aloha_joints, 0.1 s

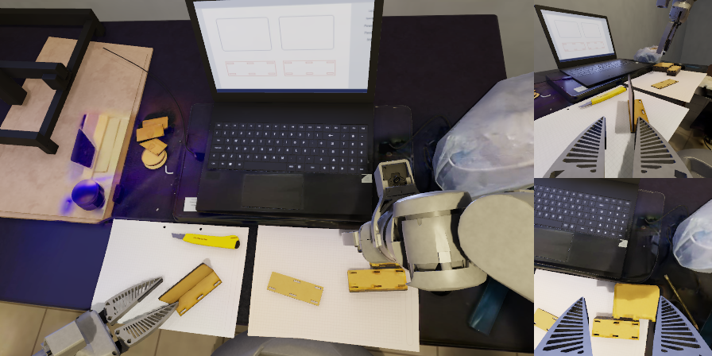R joints 16 -44 -97 -87 135 -50 -50, 599 -154 102, 29 7 -96, 24 -97 0, 115. L joints 98 27 -15 -93 -15 -9 -51, 456 242 19, 69 -64 -33, -69 -72 -5, 50. Camera 377 -95 812, 39 20 -90, 15 -98 -15
[1.708, 0.477, -0.266, -1.616, -0.258, -0.156, -0.898, 0.42, 0.281, -0.767, -1.688, -1.518, 2.357, -0.880, -0.865, 0.96]

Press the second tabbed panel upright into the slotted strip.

[1.709, 0.479, -0.264, -1.615, -0.257, -0.150, -0.900, 0.42, 0.331, -0.659, -1.768, -1.305, 2.417, -0.951, -0.813, 0.96]
